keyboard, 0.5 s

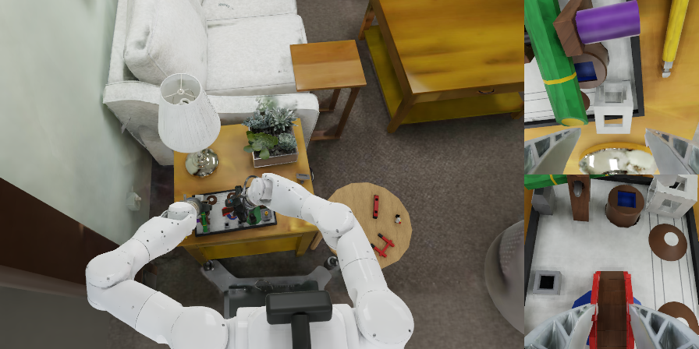R -129 1377 448, -50 86 3, -16 -13 98, 30. L -273 1349 470, 0 87 50, -100 -1 1, 50. Camera 1433, -1 92 40, 100 1 0

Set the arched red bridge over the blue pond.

R> f1 w1 x8
